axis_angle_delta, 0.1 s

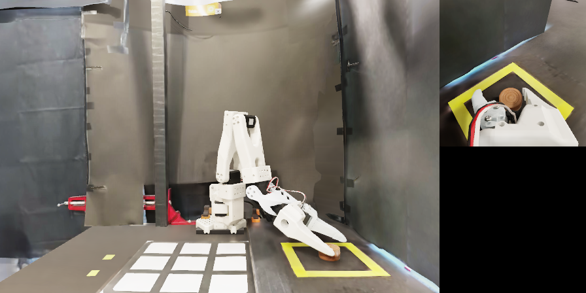R 147 185 21, 56 67 -50, 77 -64 0, 55. Camera 616 35 193, -100 -6 -2, -6 100 -2

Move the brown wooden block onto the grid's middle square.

position: 0.2 -0.4 1.5; rotation: -0.78 0.63 -0.01 10.0; gripper: 5.6
